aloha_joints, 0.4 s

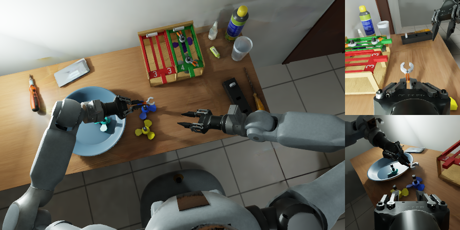R joints -148 -22 72 126 82 4 -3, 358 -41 156, 36 80 -48, 80 -53 -28, 40. L joints 45 -36 0 -96 -23 12 62, 456 96 127, 14 -83 -54, -99 -8 -13, 9. Camera 160 34 1109, 22 -4 -97, -19 -98 0
[0.793, -0.635, 0.003, -1.679, -0.406, 0.206, 1.082, 0.09, -2.590, -0.388, 1.253, 2.207, 1.436, 0.063, -0.056, 0.39]

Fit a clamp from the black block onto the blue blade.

[0.593, -0.670, 0.151, -1.518, -0.273, 0.290, 1.293, 0.00, -2.667, -0.702, 1.285, 1.992, 1.275, 0.076, 0.052, 0.39]
